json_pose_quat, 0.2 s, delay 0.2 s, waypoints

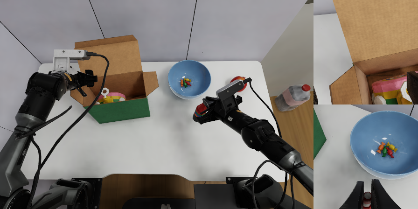R 289 -160 237, 71 39 -59, 47 -88 -2, 9. L 363 294 296, 61 10 -79, 7 -99 -8, 87. Camera 1 -3 862, 41 3 -91, 0 -100 -4
{"right": {"position": [0.289, -0.160, 0.237], "rotation": [0.118, -0.866, -0.211, -0.437], "gripper": 0.009}, "left": {"position": [0.363, 0.294, 0.296], "rotation": [0.047, -0.945, -0.019, -0.324], "gripper": 0.087}}

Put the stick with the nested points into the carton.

{"right": {"position": [0.269, -0.130, 0.297], "rotation": [0.138, -0.845, -0.236, -0.459], "gripper": 0.000}, "left": {"position": [0.394, 0.354, 0.316], "rotation": [0.067, -0.934, 0.010, -0.351], "gripper": 0.088}}
